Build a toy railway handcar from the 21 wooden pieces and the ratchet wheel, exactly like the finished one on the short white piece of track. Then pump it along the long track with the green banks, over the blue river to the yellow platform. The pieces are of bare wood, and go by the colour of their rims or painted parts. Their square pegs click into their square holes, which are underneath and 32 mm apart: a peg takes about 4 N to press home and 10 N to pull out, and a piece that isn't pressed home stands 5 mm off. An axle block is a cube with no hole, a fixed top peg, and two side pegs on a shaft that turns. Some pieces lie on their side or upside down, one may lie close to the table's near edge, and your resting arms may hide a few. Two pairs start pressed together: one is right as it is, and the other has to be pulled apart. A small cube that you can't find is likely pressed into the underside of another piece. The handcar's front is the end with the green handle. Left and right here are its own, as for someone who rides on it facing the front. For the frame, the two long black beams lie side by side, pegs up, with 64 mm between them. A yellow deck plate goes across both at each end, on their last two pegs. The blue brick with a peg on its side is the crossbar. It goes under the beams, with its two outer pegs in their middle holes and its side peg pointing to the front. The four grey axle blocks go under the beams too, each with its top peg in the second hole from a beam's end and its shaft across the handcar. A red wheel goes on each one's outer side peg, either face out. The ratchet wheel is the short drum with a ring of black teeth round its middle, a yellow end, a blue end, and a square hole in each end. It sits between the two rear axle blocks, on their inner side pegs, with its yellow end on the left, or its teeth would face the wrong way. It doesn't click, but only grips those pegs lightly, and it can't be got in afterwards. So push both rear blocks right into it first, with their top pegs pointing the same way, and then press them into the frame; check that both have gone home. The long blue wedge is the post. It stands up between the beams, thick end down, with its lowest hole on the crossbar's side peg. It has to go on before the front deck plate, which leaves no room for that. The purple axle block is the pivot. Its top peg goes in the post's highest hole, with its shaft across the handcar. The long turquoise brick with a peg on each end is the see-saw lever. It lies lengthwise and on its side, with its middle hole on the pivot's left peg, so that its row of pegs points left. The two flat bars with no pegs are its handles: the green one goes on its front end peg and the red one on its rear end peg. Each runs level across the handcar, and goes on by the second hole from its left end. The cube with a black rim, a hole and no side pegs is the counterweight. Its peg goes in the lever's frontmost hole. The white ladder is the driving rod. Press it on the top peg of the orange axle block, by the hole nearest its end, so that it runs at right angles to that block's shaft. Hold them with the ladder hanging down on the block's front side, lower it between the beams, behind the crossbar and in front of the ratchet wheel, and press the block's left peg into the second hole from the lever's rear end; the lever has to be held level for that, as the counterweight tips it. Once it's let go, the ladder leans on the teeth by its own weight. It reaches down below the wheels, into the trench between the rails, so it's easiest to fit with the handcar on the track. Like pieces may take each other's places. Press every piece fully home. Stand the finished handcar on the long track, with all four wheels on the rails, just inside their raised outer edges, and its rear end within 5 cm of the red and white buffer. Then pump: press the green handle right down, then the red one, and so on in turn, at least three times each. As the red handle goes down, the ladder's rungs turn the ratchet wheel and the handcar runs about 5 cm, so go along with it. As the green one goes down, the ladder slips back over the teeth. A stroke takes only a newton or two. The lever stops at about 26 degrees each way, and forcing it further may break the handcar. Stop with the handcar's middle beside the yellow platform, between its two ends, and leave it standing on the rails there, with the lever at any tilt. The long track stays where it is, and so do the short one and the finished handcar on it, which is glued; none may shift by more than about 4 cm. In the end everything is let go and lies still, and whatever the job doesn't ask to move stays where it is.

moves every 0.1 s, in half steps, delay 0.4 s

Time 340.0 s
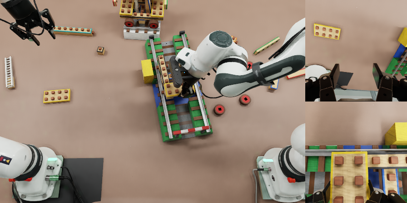C569 R529733355472596494482501598064e646611330 L403678380523594476593487535061e373591280

R506508498
R508508498
R508508498
R508508498
